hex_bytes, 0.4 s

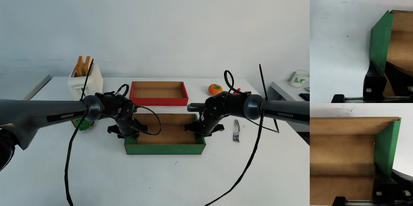R 191 466 306, 1 99 15, 100 -1 1, 8. L -89 469 299, 3 99 16, 100 -3 3, 28. Camera 512, 1 68 73, 100 -2 0

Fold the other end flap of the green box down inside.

7FC801804800800800FFF7FA78A8037F47E5815FFF
